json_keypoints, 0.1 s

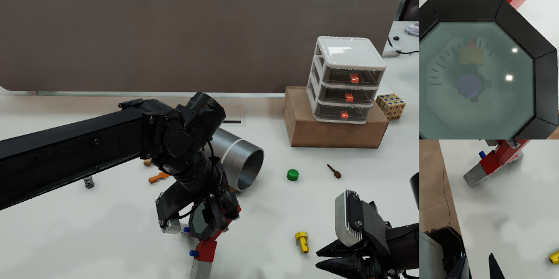R 246 -175 131, 22 77 -60, 96 -28 0, 18. L 348 -35 129, 13 -48 -87, 97 26 0, 32. Camera -43 1 606, 77 0 -63, 0 -100 0
{"right": {"points": [219.6, -267.4, 203.6, 227.5, -170.0, 131.4, 264.0, -180.5, 131.3]}, "left": {"points": [333.2, 22.0, 234.0, 373.6, -28.4, 129.5, 323.4, -41.7, 129.5]}}

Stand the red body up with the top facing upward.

{"right": {"points": [219.6, -267.5, 203.9, 227.8, -170.2, 131.6, 263.9, -180.6, 131.5]}, "left": {"points": [321.4, 33.1, 243.4, 365.5, -25.2, 147.7, 348.0, -34.8, 147.5]}}
